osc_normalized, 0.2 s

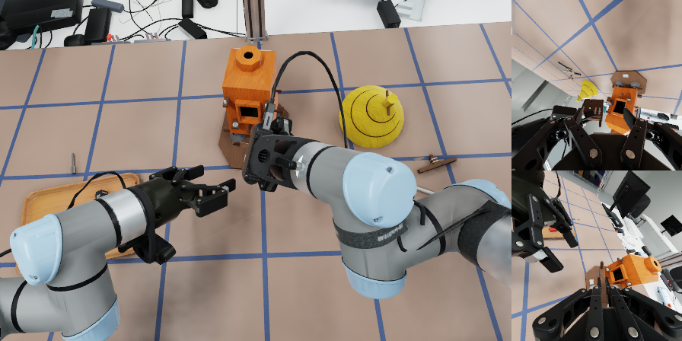R 469 3 249, 57 48 -67, 82 -29 49, 11. L 419 76 237, 54 -64 -54, 54 76 -36, 84. Camera 166 -19 798, 42 4 -91, -3 -100 -5

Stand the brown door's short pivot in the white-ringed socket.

[-0.004, -0.002, 0.006, 0.060, 0.062, -0.062, 1.00, -0.029, -0.057, -0.006, -0.011, -0.095, -0.031, -0.92]
